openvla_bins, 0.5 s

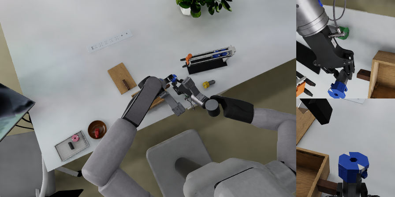R 153 -87 1057, -59 -51 63, 70 -70 9, 25. L 93 -83 944, 30 -19 94, -72 59 35, 47. Camera 1120, 0 -22 -98

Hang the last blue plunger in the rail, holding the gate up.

154 106 141 156 124 193 44 139 114 131 113 151 61 165
